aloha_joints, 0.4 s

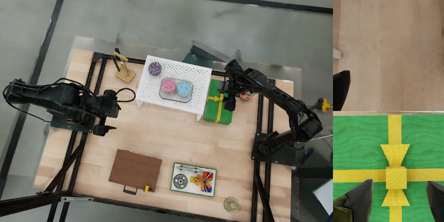R joints -45 91 66 -54 -9 -40, 207 -224 117, 1 24 -97, 100 -8 -1, 41. L joints 0 54 57 -66 0 1, -6 242 219, -1 -47 -88, -100 3 0, 79. Camera -198 -5 1147, 27 4 -96, 16 -99 0
[0.005, 0.948, 1.000, -1.146, 0.001, 0.022, 0.99, -0.793, 1.585, 1.155, -0.948, -0.154, -0.702, 0.52]

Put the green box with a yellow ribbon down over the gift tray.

[0.005, 0.948, 1.000, -1.146, 0.001, 0.022, 1.00, -0.777, 1.589, 1.157, -0.942, -0.152, -0.721, 0.52]
